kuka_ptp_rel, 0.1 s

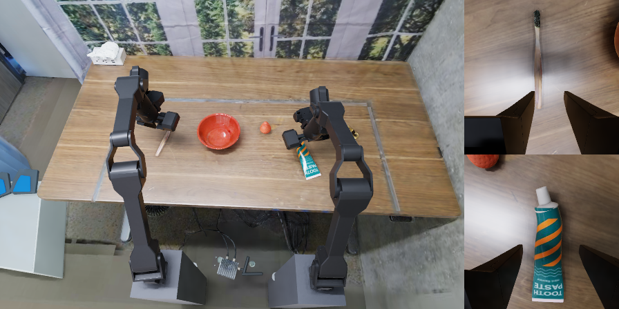R joints 1 119 96 -55 -4 -18, 447 -230 74, 21 7 -97, 33 -94 0, 61. L joints 8 132 126 -78 7 22, 470 292 111, 13 -10 -99, -26 -96 7, 32. Camera -96 2 934, 49 3 -87, 3 -100 -1

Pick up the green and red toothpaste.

R: PTP_REL {A1 0.03, A2 0.98, A3 -1.20, A4 2.13, A5 0.01, A6 0.03}
R: GRIP(62.2)
L: GRIP(32.7)
